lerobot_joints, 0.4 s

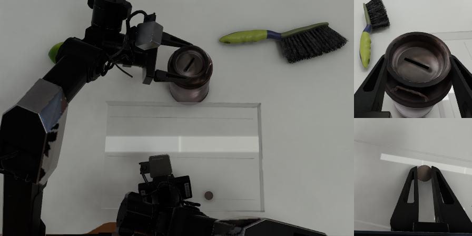R joints 77 123 -71 14 -42 57, 206 45 15, 71 12 -70, 16 -99 0, 18. L joints -23 131 -107 16 -67 41, 406 -7 151, -10 -96 -26, -99 10 0, 67. Camera 103 1 876, 25 1 -97, 0 -100 -1
{"right_j1.pos": 76.5, "right_j2.pos": 123.3, "right_j3.pos": -70.7, "right_j4.pos": 13.7, "right_j5.pos": -41.9, "right_j6.pos": 57.4, "right_grip.pos": 18, "left_j1.pos": -22.6, "left_j2.pos": 131.5, "left_j3.pos": -106.7, "left_j4.pos": 15.6, "left_j5.pos": -67.5, "left_j6.pos": 40.6, "left_grip.pos": 69}

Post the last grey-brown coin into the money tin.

{"right_j1.pos": 76.0, "right_j2.pos": 122.1, "right_j3.pos": -72.9, "right_j4.pos": 17.0, "right_j5.pos": -40.8, "right_j6.pos": 58.0, "right_grip.pos": 4, "left_j1.pos": -22.6, "left_j2.pos": 131.5, "left_j3.pos": -106.7, "left_j4.pos": 15.6, "left_j5.pos": -67.5, "left_j6.pos": 40.6, "left_grip.pos": 62}
